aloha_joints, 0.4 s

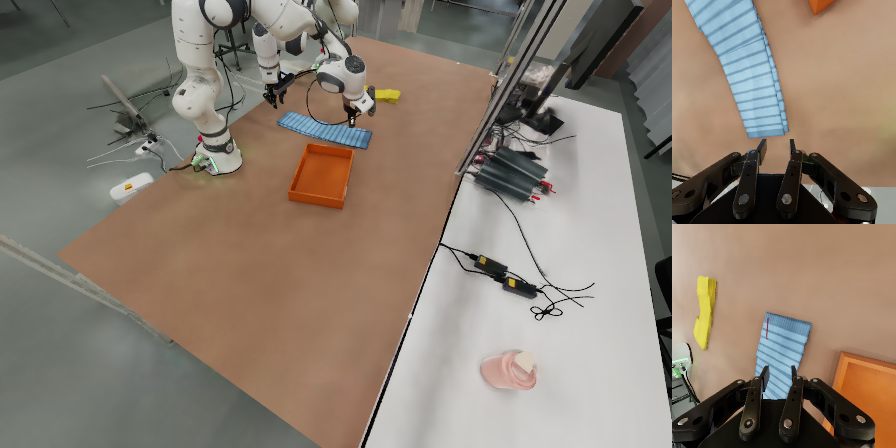R joints 21 16 16 -123 32 141 -18, 435 -113 140, -13 39 -91, 48 -78 -40, 40. L joints -86 44 0 -73 -4 105 -73, 54 -162 132, -8 18 -98, -18 -97 -16, 40. Camera 873 -1142 877, -24 53 -81, 88 48 5
[-1.497, 0.775, 0.001, -1.269, -0.069, 1.835, -1.276, 0.46, 0.361, 0.273, 0.279, -2.141, 0.562, 2.455, -0.314, 0.45]

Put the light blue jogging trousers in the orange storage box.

[-1.462, 0.535, -0.107, -1.723, 0.043, 2.141, -0.675, 0.46, 0.455, 0.439, 0.242, -1.883, 0.146, 2.365, -0.551, 0.46]
